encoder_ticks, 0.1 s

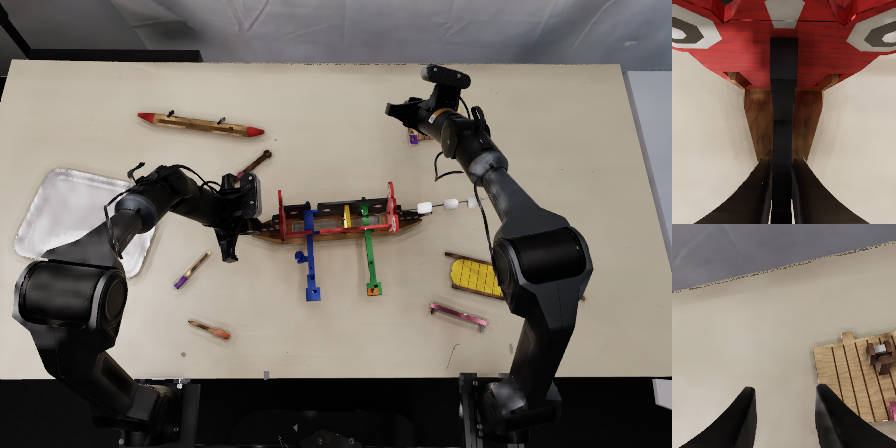R joints 11 121 -85 12 15 10, 545 -172 121, 69 18 -70, -2 -96 -27, 31. L joints -8 108 -59 -42 47 107, 323 140 55, 4 -50 -87, -100 -9 1, 9. Camera 7 2 933, 34 -2 -94, 0 -100 2
2171,3427,1076,2190,2222,2161,31,1956,3279,1381,1565,2583,3264,9

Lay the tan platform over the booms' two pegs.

2143,3475,1011,2100,2266,2153,32,1956,3279,1381,1565,2583,3264,0
